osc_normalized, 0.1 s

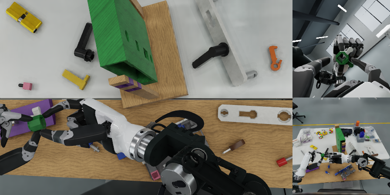R 291 129 295, -19 90 38, 58 42 -70, 38, tips -3 106 205, -4 165 212, -13 120 143, -34 125 144, -52 130 146. L 285 147 300, 47 -87 -14, 68 25 69, 23, tips 11 114 205, 12 158 210, 20 119 144, 41 125 145, 59 131 146. Camera 317 -162 859, 6 22 -97, 12 -97 -21

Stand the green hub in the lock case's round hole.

[0.000, 0.010, 0.000, -0.013, 0.004, -0.007, 0.35, 0.000, 0.000, 0.000, 0.000, 0.000, 0.000, 0.000, 0.000, 0.000, 0.000, 0.000, 0.000, 0.000, 0.000, 0.000, 0.000, 0.000, 0.000, 0.000, 0.000, 0.000, 1.00, 0.000, 0.000, 0.000, 0.000, 0.000, 0.000, 0.000, 0.000, 0.000, 0.000, 0.000, 0.000, 0.000, 0.000, 0.000]
